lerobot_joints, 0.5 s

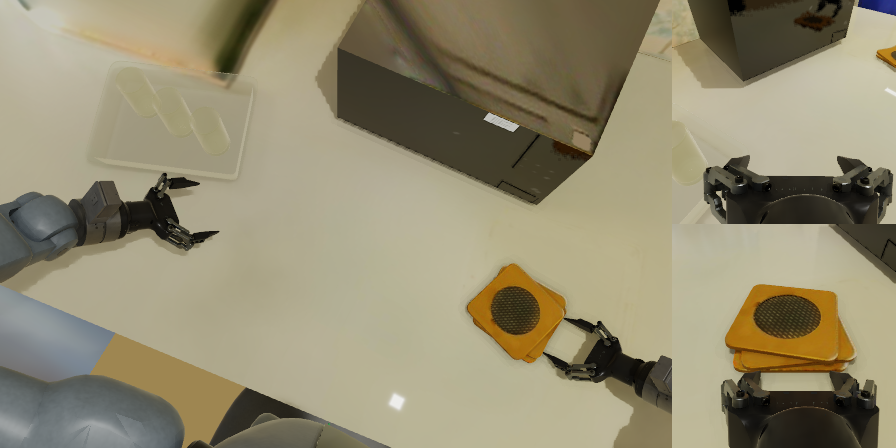R joints -34 33 -11 63 25 13 -69, 453 -310 7, 14 73 -67, 98 -18 1, 82. L joints 46 25 37 -112 -74 -20 22, 340 401 153, 59 -45 -67, -61 -79 -1, 103. Camera 171 44 1119, 25 13 -96, 46 -89 0
{"right_j1.pos": -33.7, "right_j2.pos": 33.3, "right_j3.pos": -11.0, "right_j4.pos": 63.0, "right_j5.pos": 24.7, "right_j6.pos": 13.5, "right_j7.pos": -69.1, "right_grip.pos": 80, "left_j1.pos": 46.4, "left_j2.pos": 25.0, "left_j3.pos": 37.4, "left_j4.pos": -111.8, "left_j5.pos": -74.3, "left_j6.pos": -20.0, "left_j7.pos": 22.1, "left_grip.pos": 99}

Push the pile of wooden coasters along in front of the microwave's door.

{"right_j1.pos": -35.2, "right_j2.pos": 35.7, "right_j3.pos": -11.6, "right_j4.pos": 72.7, "right_j5.pos": 23.3, "right_j6.pos": 2.4, "right_j7.pos": -59.9, "right_grip.pos": 78, "left_j1.pos": 46.4, "left_j2.pos": 25.0, "left_j3.pos": 37.4, "left_j4.pos": -111.8, "left_j5.pos": -74.3, "left_j6.pos": -20.0, "left_j7.pos": 22.1, "left_grip.pos": 100}
